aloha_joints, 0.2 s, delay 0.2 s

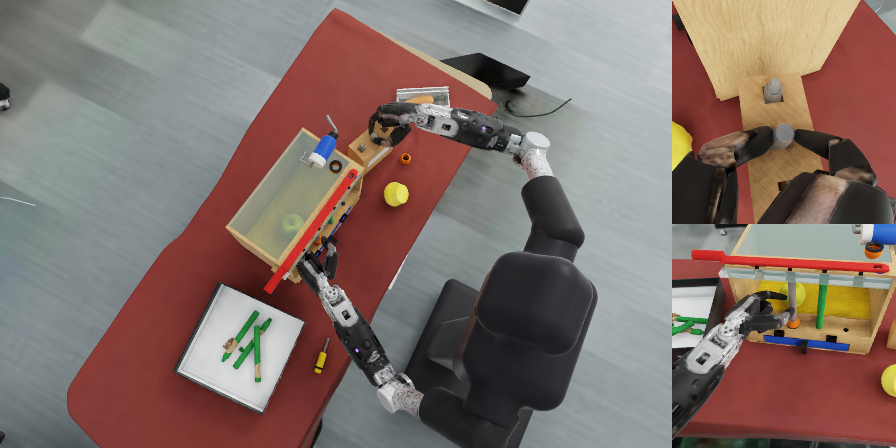R joints -32 -57 16 -81 0 29 29, 461 -338 151, 43 48 -76, 83 -54 13, 15, tips 19 18 141, 20 60 144, 4 36 87, -12 31 84, -31 30 83. L joints -41 1 -19 -66 7 16 1, 484 -27 135, 40 -92 1, 92 40 3, 30, tips 14 18 140, 13 71 146, 15 37 84, 30 31 80, 47 27 75. Camera 324 192 1409, 10 -21 -97, -91 -42 0
[-0.723, 0.022, -0.337, -1.157, 0.120, 0.282, 0.020, 0.29, 0.014, 0.018, 0.140, 0.013, 0.071, 0.146, 0.015, 0.037, 0.084, 0.030, 0.031, 0.080, 0.047, 0.027, 0.075, -0.564, -0.997, 0.272, -1.407, 0.008, 0.500, 0.511, 0.15, 0.019, 0.018, 0.141, 0.020, 0.060, 0.144, 0.004, 0.036, 0.087, -0.012, 0.031, 0.084, -0.031, 0.030, 0.083]

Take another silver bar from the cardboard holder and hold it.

[-0.498, 0.070, -0.527, -1.513, -0.073, 0.300, 0.187, 0.37, 0.014, 0.019, 0.140, 0.013, 0.071, 0.146, 0.015, 0.037, 0.084, 0.030, 0.031, 0.080, 0.047, 0.027, 0.075, -0.607, -1.043, 0.265, -1.439, -0.009, 0.556, 0.565, 0.00, 0.019, 0.018, 0.141, 0.020, 0.060, 0.144, 0.004, 0.036, 0.087, -0.012, 0.031, 0.084, -0.031, 0.030, 0.083]
